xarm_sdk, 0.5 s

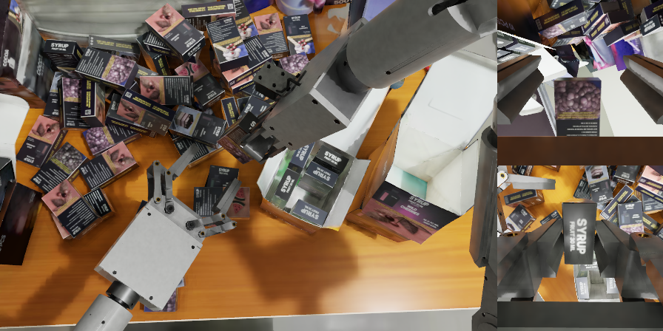R 530 -109 264, 10 33 -94, 82 -57 -11, 25. L 510 -47 173, 82 -48 -31, 57 75 34, 67. Camera 353 -82 728, 28 -3 -96, -2 -100 2
right.set_servo_cartesian([530.0, -109.1, 264.1, -173.4, -19.1, 53.1])
right.set_gripper_position(283)
left.set_servo_cartesian([510.4, -47.4, 172.9, 133.0, 62.7, 99.4])
left.set_gripper_position(763)

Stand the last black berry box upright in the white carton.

right.set_servo_cartesian([486.6, -205.2, 208.0, -179.4, 0.0, 61.6])
right.set_gripper_position(202)
left.set_servo_cartesian([514.3, -47.6, 176.3, 132.5, 62.6, 98.9])
left.set_gripper_position(774)
